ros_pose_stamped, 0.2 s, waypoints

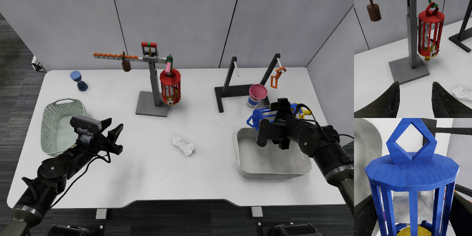R 327 -280 211, 63 8 -77, 76 11 64, 71. L 295 192 244, 78 -42 -46, -47 -88 0, 33. Camera -1 11 857, 46 0 -89, -1 -100 0
right_pose: {position: {x: 0.3274, y: -0.2800, z: 0.2110}, orientation: {x: 0.617, y: 0.710, z: 0.251, w: 0.227}}
right_gripper: {position: 0.0708}
left_pose: {position: {x: 0.2954, y: 0.1922, z: 0.2436}, orientation: {x: 0.830, y: -0.209, z: 0.502, w: 0.125}}
left_gripper: {position: 0.0332}

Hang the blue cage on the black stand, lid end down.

right_pose: {position: {x: 0.3573, y: -0.2637, z: 0.2262}, orientation: {x: 0.587, y: 0.668, z: 0.349, w: 0.296}}
right_gripper: {position: 0.0307}
left_pose: {position: {x: 0.2955, y: 0.1922, z: 0.2439}, orientation: {x: 0.829, y: -0.209, z: 0.503, w: 0.125}}
left_gripper: {position: 0.0344}
